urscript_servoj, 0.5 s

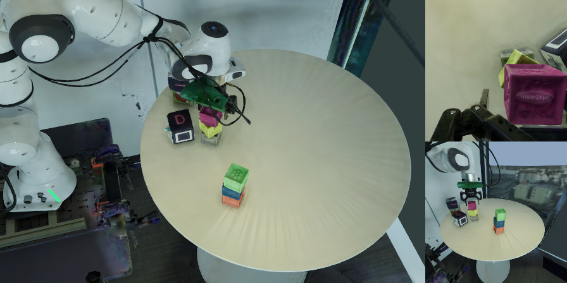R joints 1 11 5 -127 -3 138 -40, 541 64 133, -1 0 -100, -77 64 1, 88. Camera 324 -791 1216, 14 56 -81, 97 -24 0
servoj([0.0213, 0.1941, 0.0920, -2.2252, -0.0507, 2.4026, -0.7036])
rq_move(1)

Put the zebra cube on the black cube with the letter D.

servoj([0.0455, 0.0807, 0.1091, -2.2297, -0.0328, 2.2998, -0.7096])
